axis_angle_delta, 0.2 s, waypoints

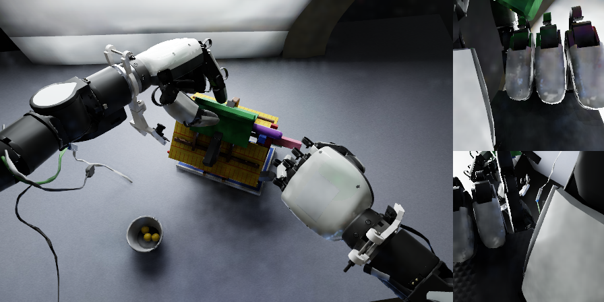R 337 -106 205, 38 1 -92, -70 -65 -30, 91, tips 17 135 79, 20 18 93, 23 74 8, 40 72 -2, 58 70 -13. L 477 37 203, -38 -86 -33, 92 -40 -2, 24, tips 34 -98 69, 36 -52 76, 15 -76 6, 30 -74 -6, 46 -72 -18. Camera 166 40 744, 40 -2 -92, -6 -100 0

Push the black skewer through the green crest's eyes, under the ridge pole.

right position: 0.0 0.0 0.0; rotation: -0.27 0.22 -0.94 0.1; gripper: 9.6; thumb: 0.0 0.0 0.0; index: 0.0 0.1 0.0
left position: 0.7 1.5 1.4; rotation: 0.42 -0.83 0.37 1.4; gripper: 6.7; thumb: 0.0 -0.5 0.1; index: 0.0 0.4 0.1; middle: 0.0 0.0 0.0
